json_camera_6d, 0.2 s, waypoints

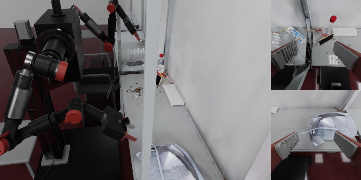R -12 197 927, 76 48 44, 13 54 -83, 70. L 18 -394 1497, 54 64 55, 15 56 -81, 70. Camera 844, 0 -83 -56
{"right": {"position": [-0.012, 0.197, 0.927], "rotation": [0.637, -0.687, -0.349, 0.132, 0.544, -0.829], "gripper": 0.070}, "left": {"position": [0.018, -0.394, 1.497], "rotation": [0.830, -0.519, -0.204, 0.152, 0.563, -0.813], "gripper": 0.070}}

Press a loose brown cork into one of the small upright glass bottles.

{"right": {"position": [-0.012, 0.197, 0.927], "rotation": [0.637, -0.687, -0.349, 0.132, 0.544, -0.829], "gripper": 0.070}, "left": {"position": [0.019, -0.387, 1.497], "rotation": [0.837, -0.505, -0.211, 0.136, 0.565, -0.813], "gripper": 0.070}}
